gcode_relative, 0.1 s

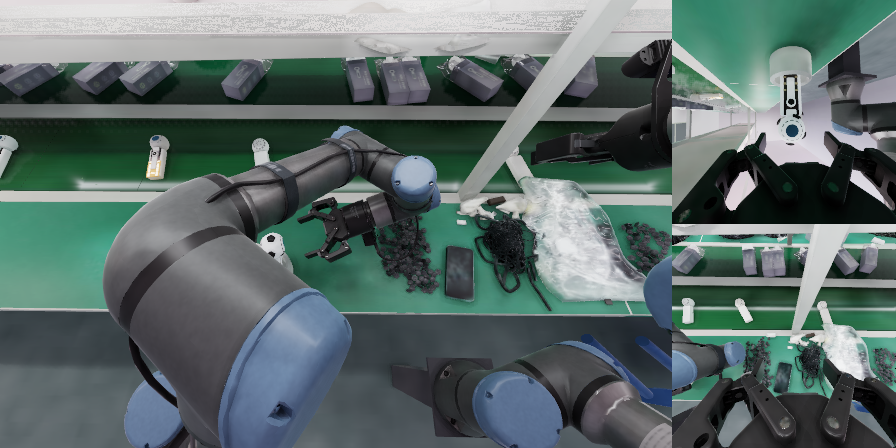R 374 -364 413, 49 0 -87, 1 -100 1, 88. L 329 88 181, -25 93 -26, -97 -26 0, 87. Camera 79 -4 765, 44 2 -90, 1 -100 -1

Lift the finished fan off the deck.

M2
